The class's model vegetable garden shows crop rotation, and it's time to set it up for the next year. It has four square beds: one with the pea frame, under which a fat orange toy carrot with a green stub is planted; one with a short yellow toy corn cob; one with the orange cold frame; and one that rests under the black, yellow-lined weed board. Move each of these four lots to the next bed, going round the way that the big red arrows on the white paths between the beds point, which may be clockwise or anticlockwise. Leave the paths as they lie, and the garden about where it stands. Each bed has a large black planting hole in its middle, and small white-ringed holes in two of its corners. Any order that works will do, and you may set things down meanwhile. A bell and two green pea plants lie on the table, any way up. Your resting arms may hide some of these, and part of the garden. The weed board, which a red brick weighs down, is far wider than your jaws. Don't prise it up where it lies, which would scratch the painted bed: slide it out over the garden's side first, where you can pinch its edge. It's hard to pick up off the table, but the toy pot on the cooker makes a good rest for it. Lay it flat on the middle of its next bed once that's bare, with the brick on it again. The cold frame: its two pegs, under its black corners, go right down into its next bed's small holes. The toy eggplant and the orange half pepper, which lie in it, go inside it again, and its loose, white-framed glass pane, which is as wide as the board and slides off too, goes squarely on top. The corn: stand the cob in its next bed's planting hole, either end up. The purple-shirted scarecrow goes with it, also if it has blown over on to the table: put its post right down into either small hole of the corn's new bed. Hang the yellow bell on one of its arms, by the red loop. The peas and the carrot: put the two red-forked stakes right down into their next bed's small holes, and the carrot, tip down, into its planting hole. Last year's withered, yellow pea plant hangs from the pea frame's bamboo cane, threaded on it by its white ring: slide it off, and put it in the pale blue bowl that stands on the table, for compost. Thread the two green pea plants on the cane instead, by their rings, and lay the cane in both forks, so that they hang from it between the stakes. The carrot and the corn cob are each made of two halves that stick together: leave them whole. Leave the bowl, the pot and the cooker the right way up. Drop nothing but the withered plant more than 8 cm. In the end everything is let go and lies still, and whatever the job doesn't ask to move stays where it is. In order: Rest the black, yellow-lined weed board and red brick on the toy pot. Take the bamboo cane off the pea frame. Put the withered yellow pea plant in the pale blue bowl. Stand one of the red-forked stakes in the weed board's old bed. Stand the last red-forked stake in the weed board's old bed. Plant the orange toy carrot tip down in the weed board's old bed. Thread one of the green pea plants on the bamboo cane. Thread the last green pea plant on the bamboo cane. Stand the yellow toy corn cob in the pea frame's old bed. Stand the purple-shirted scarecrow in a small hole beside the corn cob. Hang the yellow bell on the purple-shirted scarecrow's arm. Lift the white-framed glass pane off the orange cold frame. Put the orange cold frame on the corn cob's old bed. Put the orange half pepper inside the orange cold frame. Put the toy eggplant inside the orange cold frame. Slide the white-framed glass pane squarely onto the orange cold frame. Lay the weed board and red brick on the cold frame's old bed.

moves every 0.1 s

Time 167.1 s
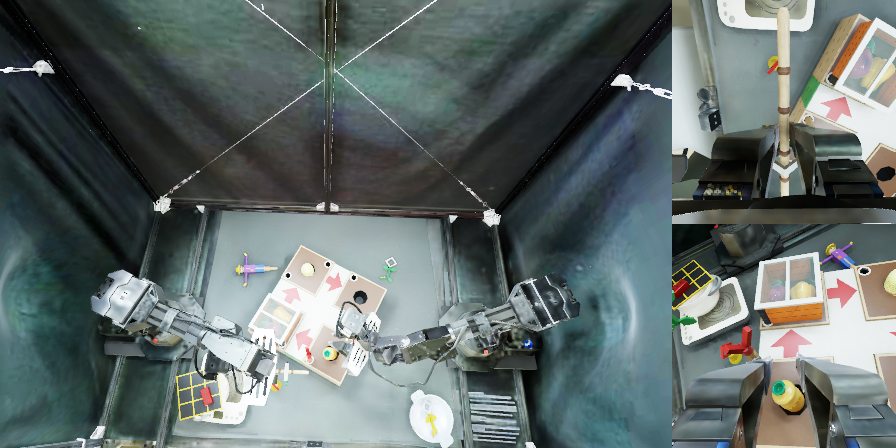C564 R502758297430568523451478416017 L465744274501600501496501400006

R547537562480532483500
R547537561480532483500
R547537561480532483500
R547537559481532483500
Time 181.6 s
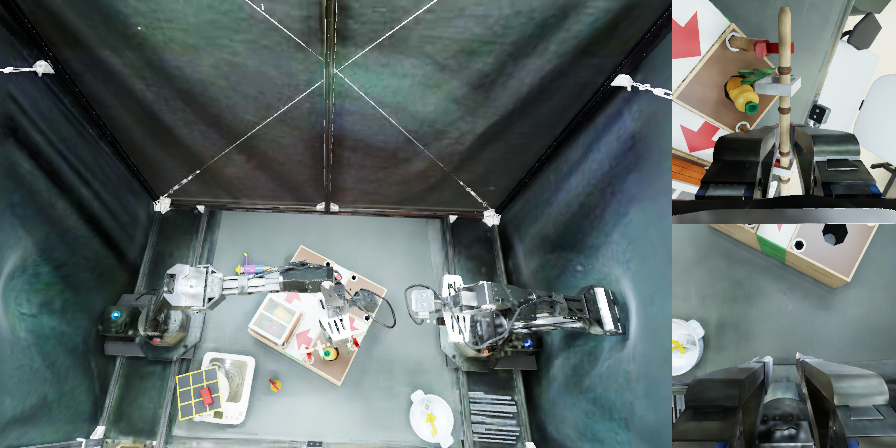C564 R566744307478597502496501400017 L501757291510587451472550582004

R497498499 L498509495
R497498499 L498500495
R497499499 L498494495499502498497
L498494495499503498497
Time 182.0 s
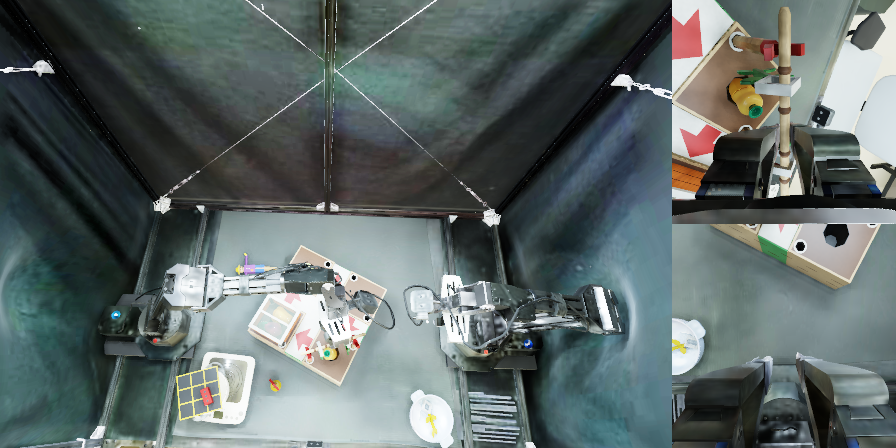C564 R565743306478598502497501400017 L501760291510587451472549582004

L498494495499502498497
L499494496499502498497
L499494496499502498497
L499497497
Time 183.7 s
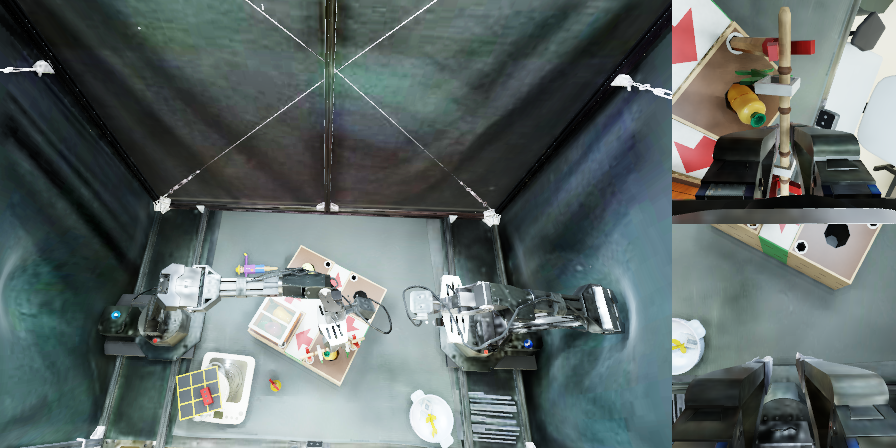C564 R565743306478598502497501400017 L501766289513586450475551582004

L500502501
L500502501
hold
hold
L500500500500500500519
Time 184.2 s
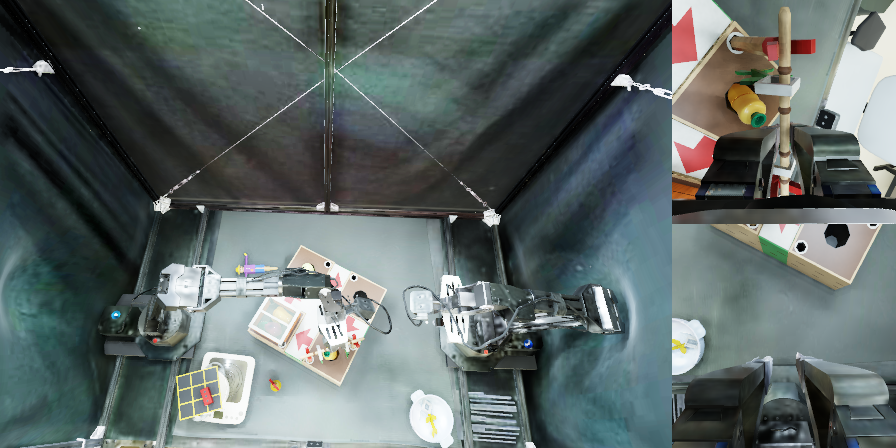C564 R565743306478598502497501400017 L501766289513586450475551582006

L500500501500500500519
L500500500500500500513
hold
L499491505
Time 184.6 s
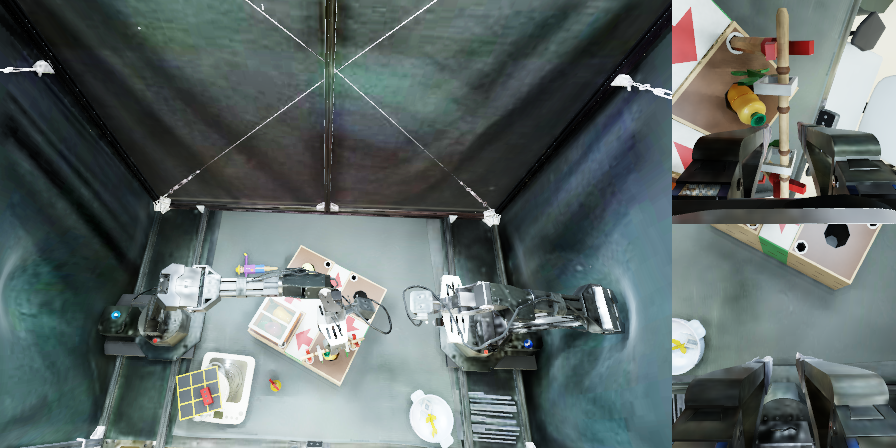C564 R565743306478598502497501400017 L501766289513586450475551582021

L497482510
L494471520502498499535
L494464530504495498535
L491483545514479498521
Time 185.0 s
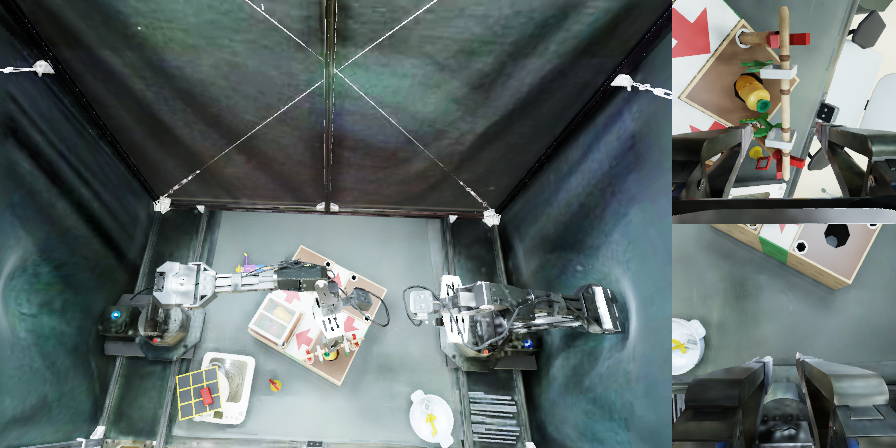C564 R565743306478598502497501400017 L498759295514588454472548583054

L487505555524465498500
L484521560530458497500
L482527560532458497500
L480528557533460498500
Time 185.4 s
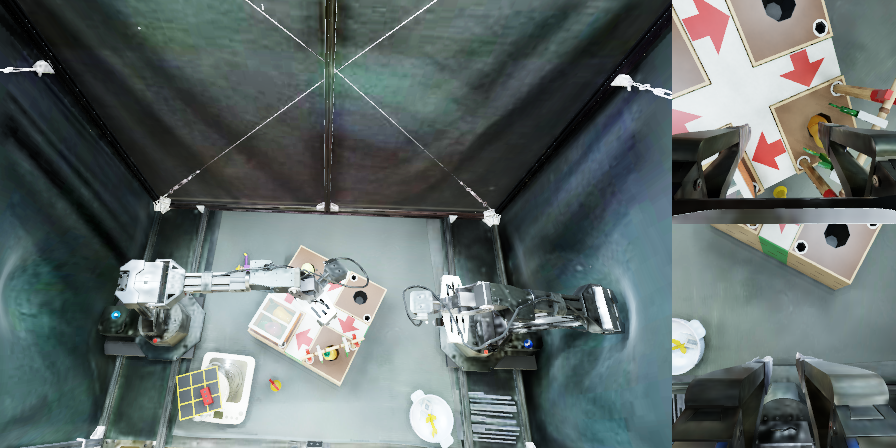C564 R565743306478598502497501400017 L493765316529596499432522570056

L480528557533461499500
L480528557533461499500
L480526558534461499500
L482524553531465500500
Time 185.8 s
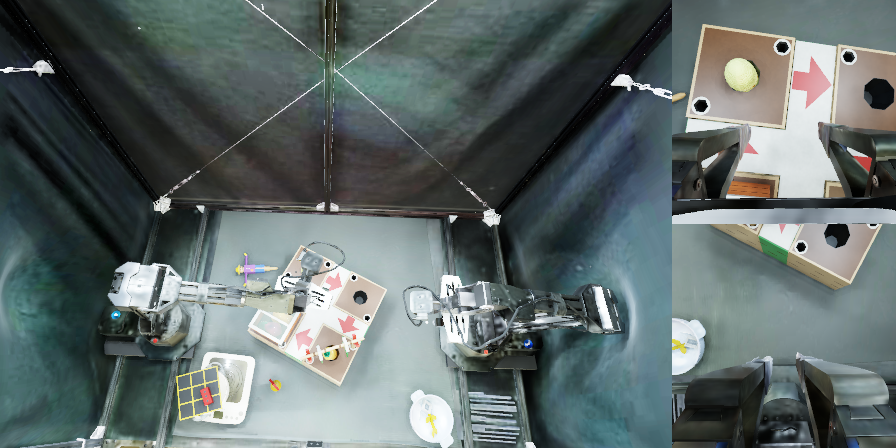C564 R565743306478598502497501400017 L486772335521586547405506531056

L482525547528469502500
L486521536521477503500
L490516528517483503500
L494511516510491502500
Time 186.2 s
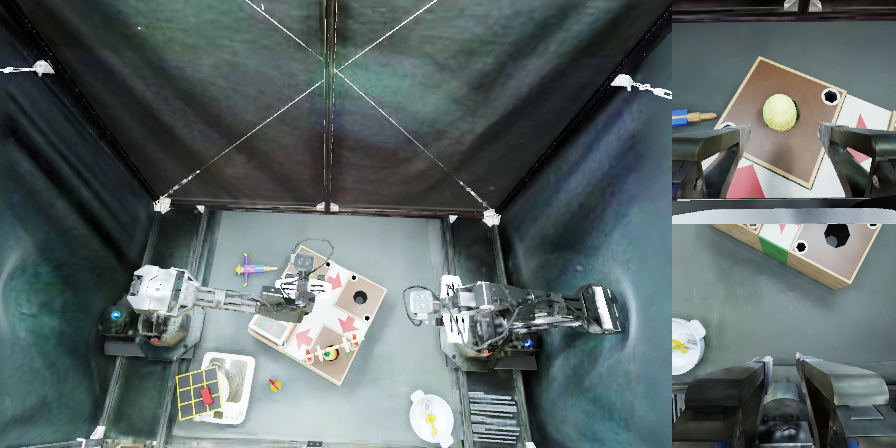C564 R565743306478598502497501400017 L481778346504573569400502504056

L497506509506496502500
L499505505503498502500
L499505504503499502500
L500505504503499502500
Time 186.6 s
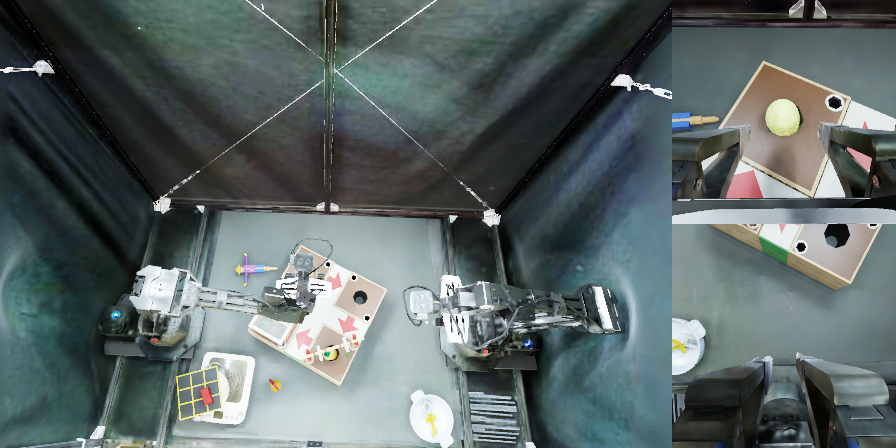C564 R565743306478598502497501400017 L481778347503571570400502503056

L500504504502499501500
L500503503
L500501502
hold
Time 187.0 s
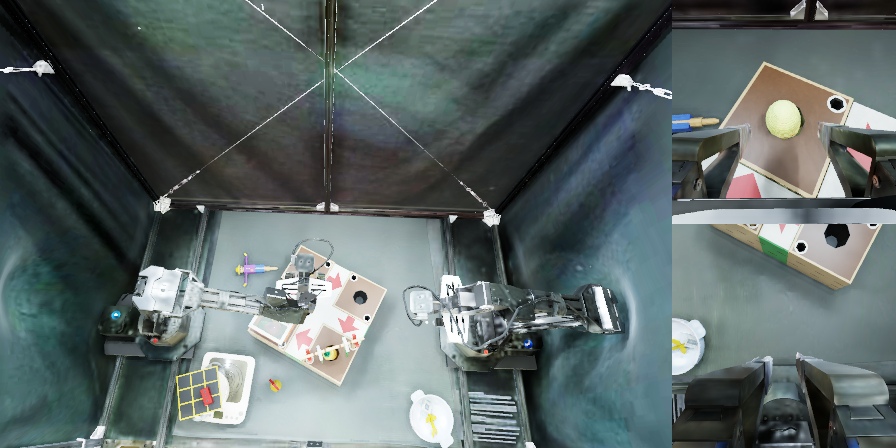C564 R565743306478598502497501400017 L481779347502570571400501502056

hold
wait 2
L499509509500499501500
L497519517
L497523522
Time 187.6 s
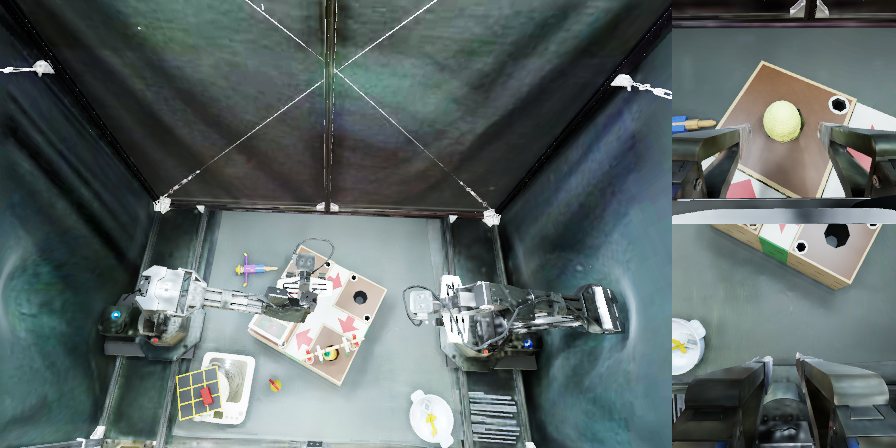C564 R565743306478598502497501400017 L481781349502570571400500502056

L497522523
L498513514
L501504505
hold
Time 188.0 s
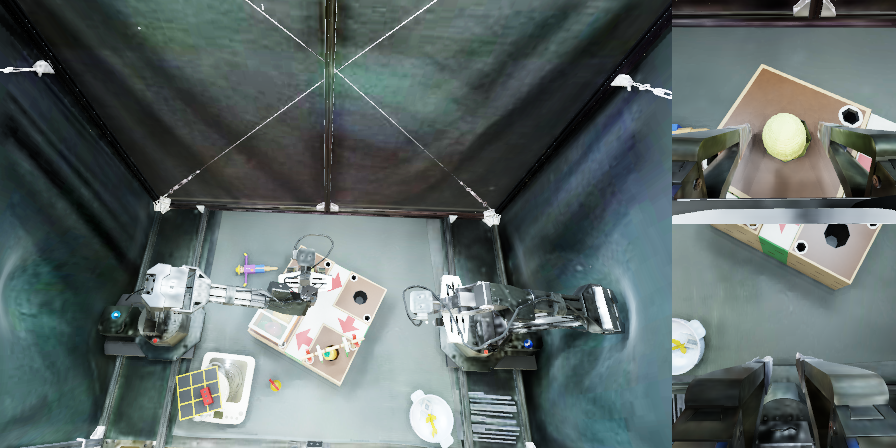C564 R565743306478598502497501400017 L481786354501570571400500501056

hold
hold
hold
L501499500500501499469
L501499500500501499469
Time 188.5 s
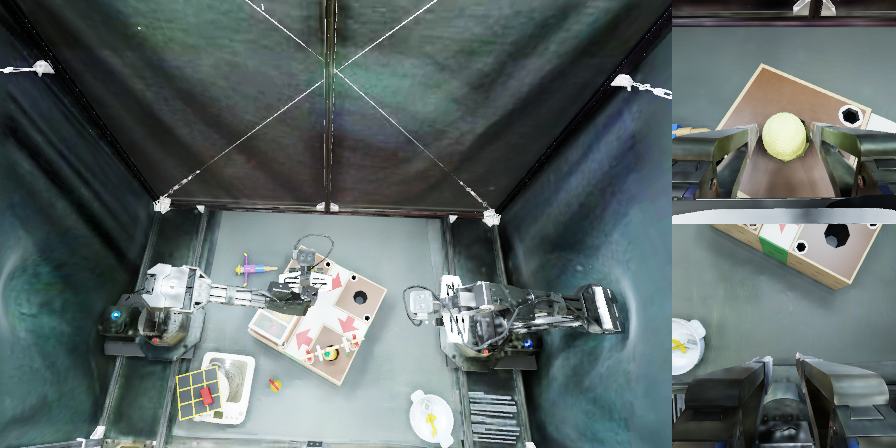C564 R565743306478598502497501400017 L481787354501570571400500501039

L501499500500500499482
L499499501500500500491
L499500500500500500491
L500499501500500499491
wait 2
L500490500
L500480500
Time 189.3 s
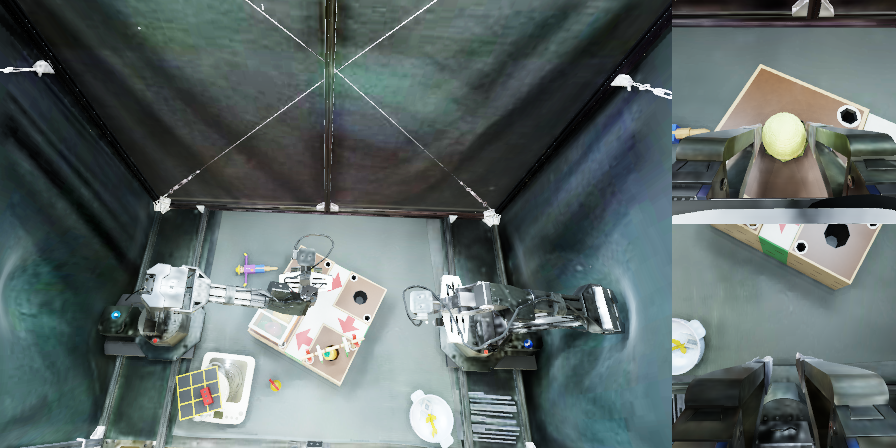C564 R565743306478598502497501400017 L481786354501570571400500502035

L500471500
L500467500
L501458499
L502453499
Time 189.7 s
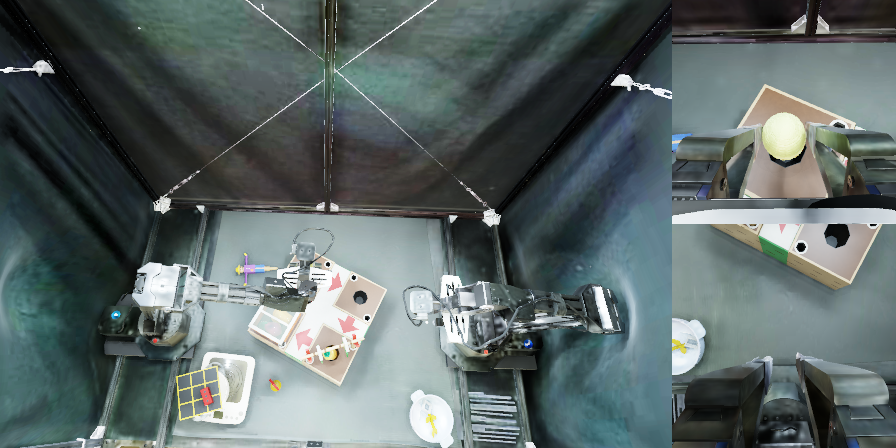C564 R565743306478598502497501400017 L481774354501570571400499502035

L525464488498516501490
L549477476496533502490
L566491467495544503490
L573496461494547502490
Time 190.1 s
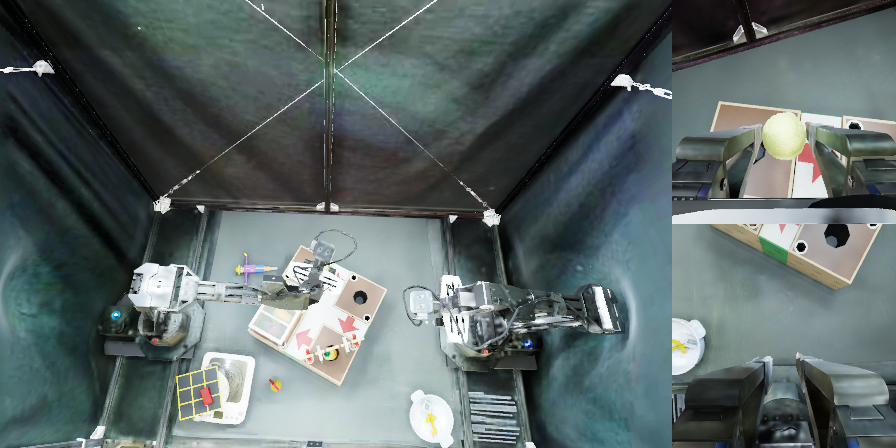C564 R565743306478598502497501400017 L493767349520573565406496534035

L573500460494547503490
L571501461494546503490
L559506467495537501490
L548512475495529500490
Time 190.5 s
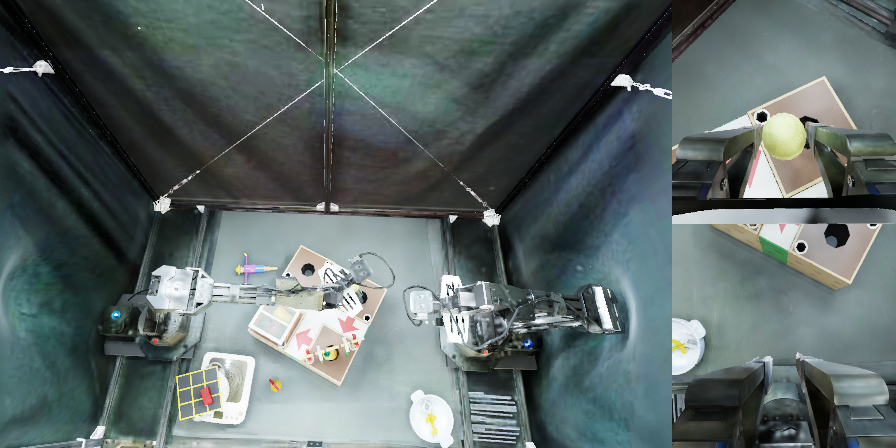C564 R565743306478598502497501400017 L518769334548579538444495582035

L528520488496515499490
L514524496497505499490
L506515500
L502510500
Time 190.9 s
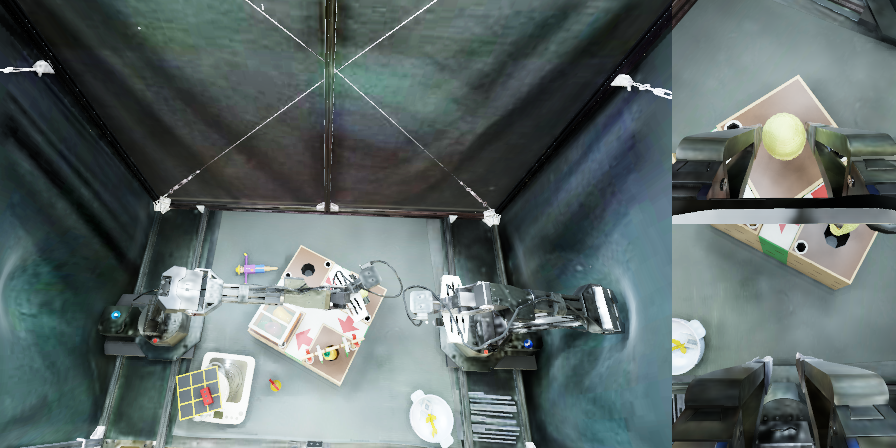C564 R565743306478598502497501400017 L523774332552580531452497587035

L501505501
L501503500
L501504500
L500504500
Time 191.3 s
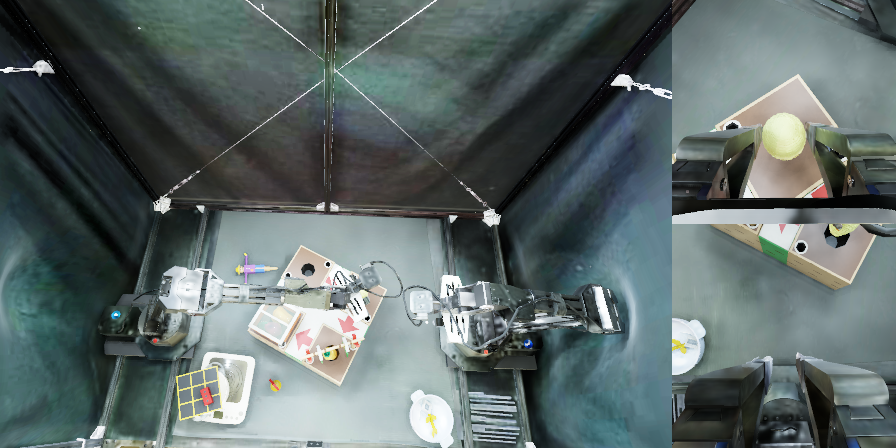C564 R565743306478598502497501400017 L524775332551580531452497587035

hold
hold
hold
hold
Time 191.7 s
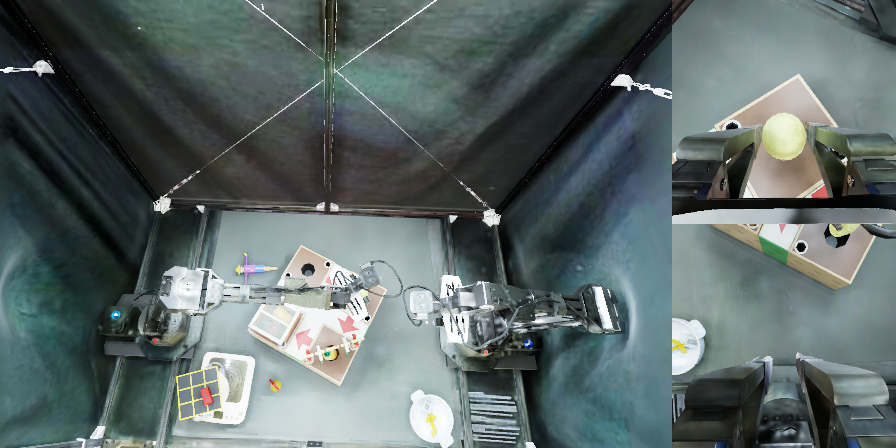C564 R565743306478598502497501400017 L524775332551580531451497587035

hold
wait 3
L500510499501501499490
L500519497503501499490
L500524498504501498490
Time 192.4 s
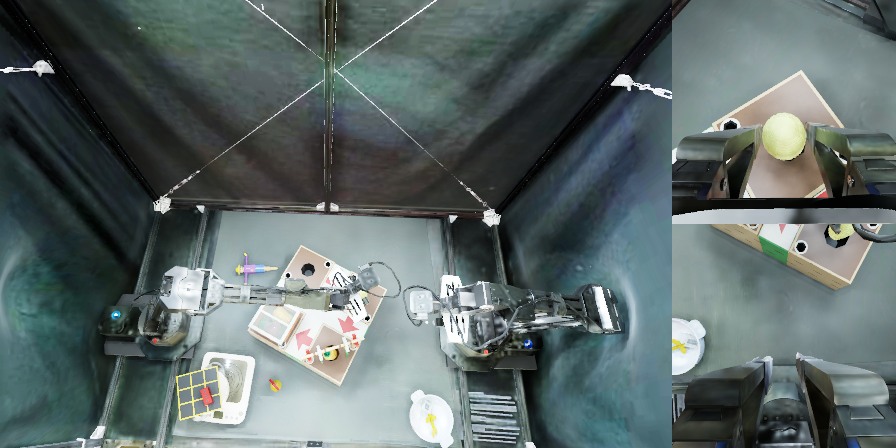C564 R565743306478598502497501400017 L523779333552579533450497587035

L501523497504501497490
L502519496504502496490
L503515497505502496490
L502510498504502498490
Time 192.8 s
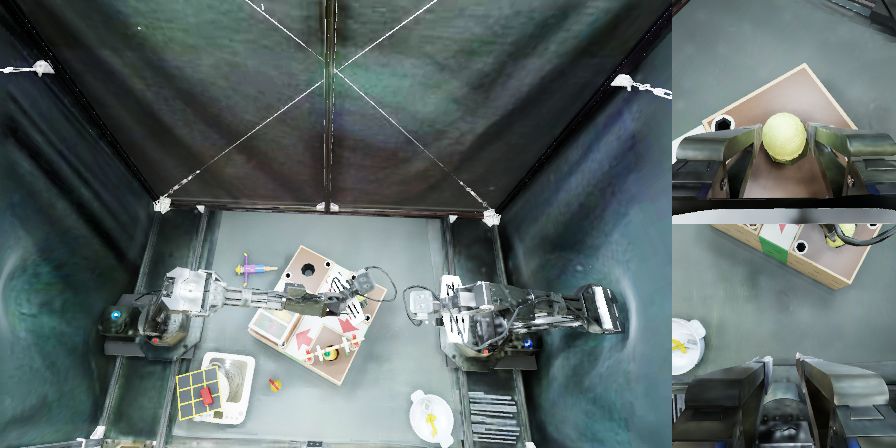C564 R565743306478598502497501400017 L524785333556575536450496586035

L501505498
L500503499
L500505499
L500504498
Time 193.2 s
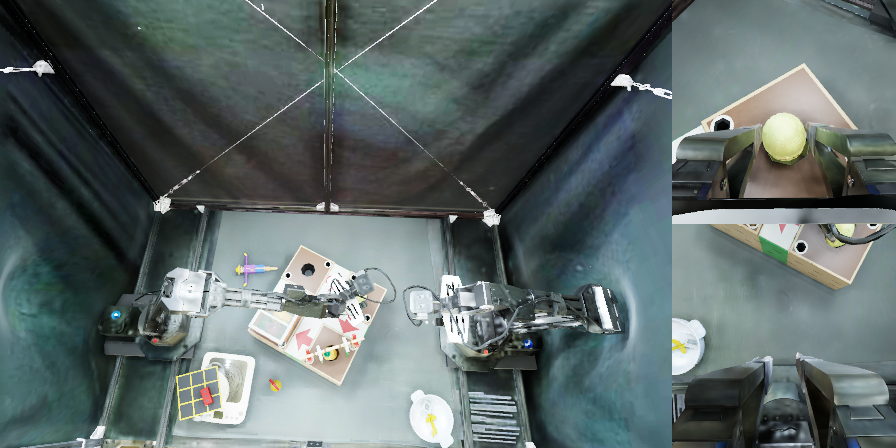C564 R565743306478598502497501400017 L524785333557574536450496586035

L500504499
L500504499
L500504498
L500502499501501501516
L500500500500500500516
L499501501500500500511
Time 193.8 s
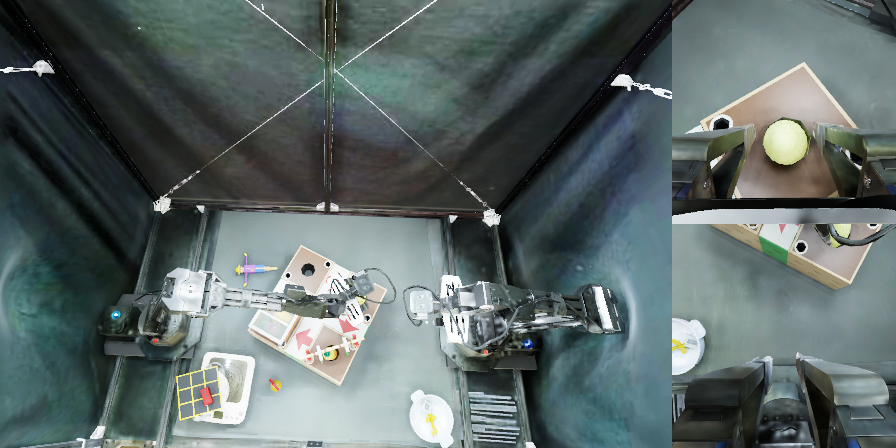C564 R565743306478598502497501400017 L524786333557574536450496587049

hold
L494492497
L489484494
L479474492499495499500
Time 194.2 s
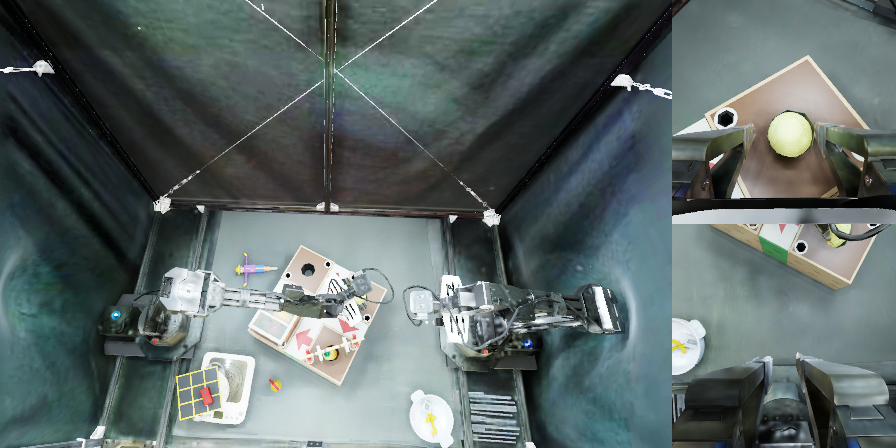C564 R565743306478598502497501400017 L521785333555575537449495586049

L471466489497491497500
L457477496491475495500
L446489508485459493500
L438499518482450493500
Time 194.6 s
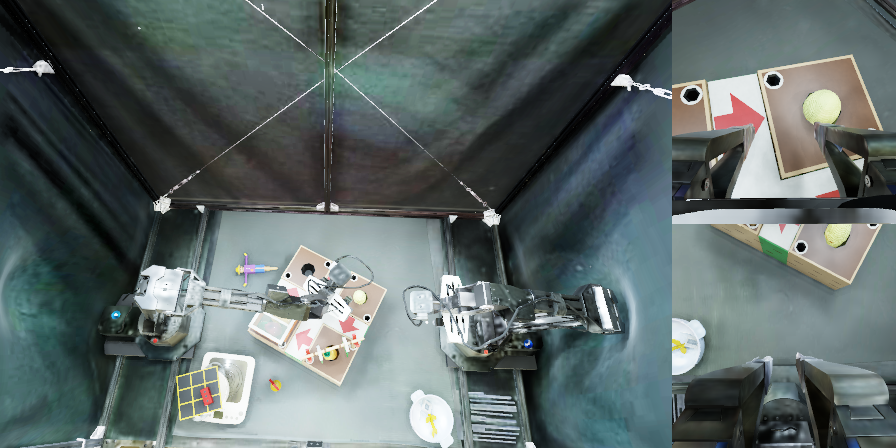C564 R565743306478598502497501400017 L506780334544578545420511559049

L436502522482448493500
L435503525481447493500
L435505525481447493500
L435505524480446494495
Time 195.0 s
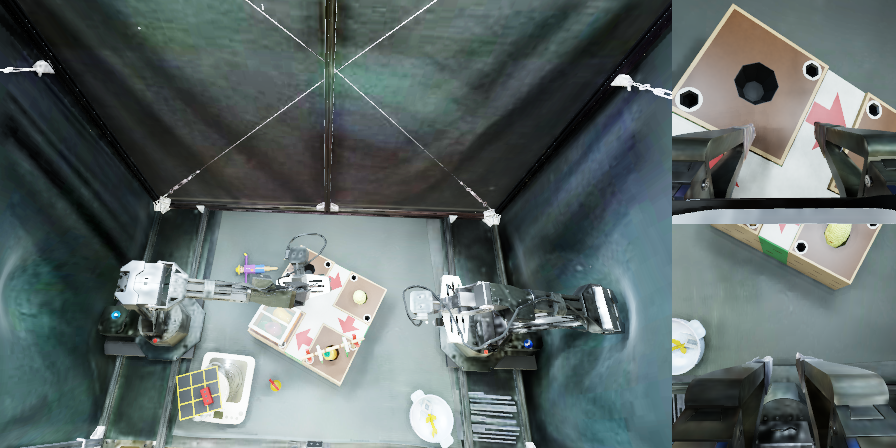C564 R565743306478598502497501400017 L484782343520586547404527491049

L433507523479446494495
L434507522479446494500
L435507520479446493500
L435508519479446493500
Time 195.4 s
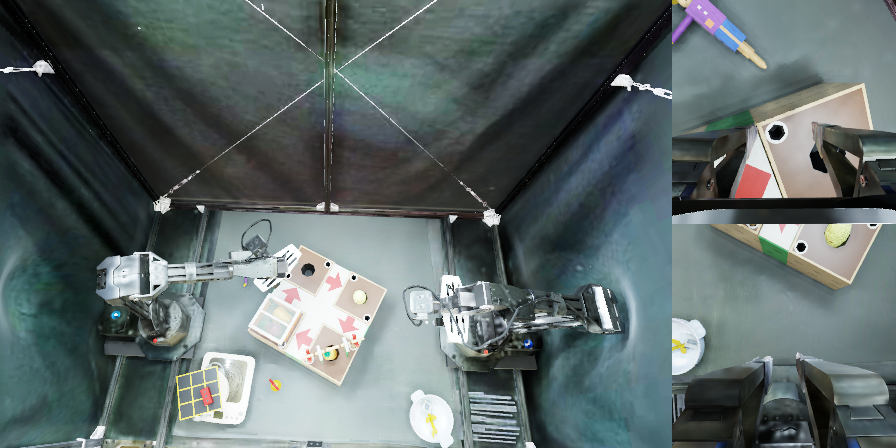C564 R565743306478598502497501400017 L462784351502595530437524426045

L435510518478446494500
L436513518478447494500
L439517517478448493500
L458530510485465495500
